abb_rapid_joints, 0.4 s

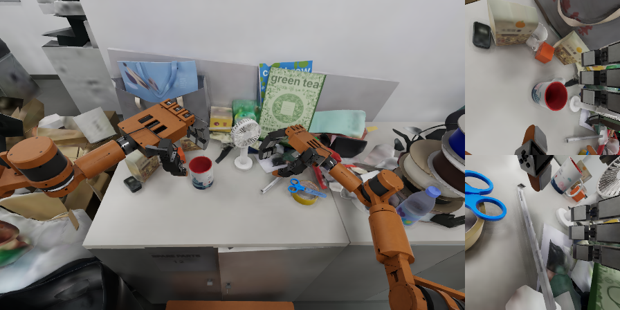R joints 126 -89 -72 -52 -83 -59 103, 607 -152 63, -32 49 -81, -94 -4 35, 66, tips -132 -48 136, -169 -123 131, -145 -151 130, -123 -178 113. L joints -156 -47 -9 114 19 -29 96, 533 146 171, -11 3 -99, 99 11 -10, 92, tips -133 47 138, -184 152 124, -160 181 123, -132 205 111. Torso joints 615. Base. Head 0 46. Camera 85 1 664, 69 0 -72, 1 -100 1
T_ROB_R: MoveAbsJ [125.5,-89.1,-71.7,-52.2,-83.1,-59.0,103.4], vmax, fine, tool0;
T_ROB_R: g_MoveTo 66.5;
T_ROB_R: Set_thumb [-131.9,-47.7,135.9];
T_ROB_R: Set_index [-168.9,-122.7,131.4];
T_ROB_R: Set_middle [-144.6,-150.9,129.6];
T_ROB_R: Set_ring [-122.8,-177.6,112.8];
T_ROB_L: MoveAbsJ [-155.8,-46.5,-8.9,113.9,19.0,-29.2,95.5], vmax, fine, tool0;
T_ROB_L: g_MoveTo 92.3;
T_ROB_L: Set_thumb [-132.9,46.8,138.0];
T_ROB_L: Set_index [-184.5,152.1,123.8];
T_ROB_L: Set_middle [-159.5,181.1,122.8];
T_ROB_L: Set_ring [-131.6,205.2,111.3];
Set_torso [615.0];
Set_base [0.0,0.0,0.0];
Set_head [0.0,46.0];

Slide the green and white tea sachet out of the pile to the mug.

T_ROB_R: MoveAbsJ [125.7,-89.1,-71.5,-51.3,-82.6,-59.2,102.6], vmax, fine, tool0;
T_ROB_R: g_MoveTo 65.9;
T_ROB_R: Set_index [-168.6,-122.5,131.4];
T_ROB_R: Set_middle [-143.9,-150.4,129.7];
T_ROB_R: Set_ring [-122.5,-177.4,112.8];
T_ROB_L: g_MoveTo 92.1;
T_ROB_L: Set_thumb [-132.7,46.6,138.2];
T_ROB_L: Set_index [-184.7,152.3,123.7];
T_ROB_L: Set_middle [-159.7,181.3,122.7];
T_ROB_L: Set_ring [-132.2,205.8,110.9];
Set_head [0.0,45.9];
